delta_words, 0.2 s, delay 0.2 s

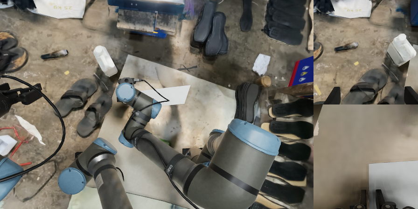R -61 934 69, 1 100 -1, 100 -1 8, 16. L -358 526 79, 0 87 48, 100 0 1, 88. Camera 949, 10 99 4, 100 -10 0

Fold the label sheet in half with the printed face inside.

R up 1 tipaway 0 close 16
